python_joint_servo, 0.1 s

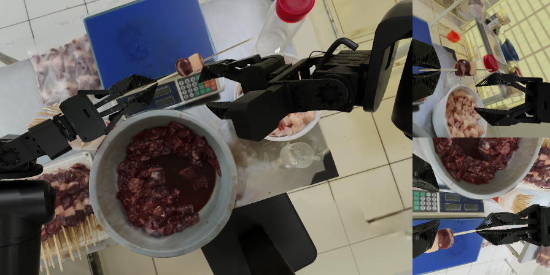R joints -91 -62 87 -137 -53 50 12, 441 -53 286, 42 54 -73, 89 -9 44, 44. L joints -43 46 -43 -93 25 -4 -56, 506 37 287, 13 -93 -35, -91 3 -42, 3. Camera 327 -6 735, 7 -2 -100, -45 -89 -2
right.servo_j([-1.588, -1.078, 1.518, -2.391, -0.920, 0.874, 0.212])
right.gripper.move(0.044)
left.servo_j([-0.751, 0.802, -0.751, -1.622, 0.430, -0.072, -0.982])
left.gripper.move(0.003)

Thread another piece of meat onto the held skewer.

right.servo_j([-1.444, -1.006, 1.530, -2.404, -0.994, 0.820, -0.023])
right.gripper.move(0.045)
left.gripper.move(0.000)
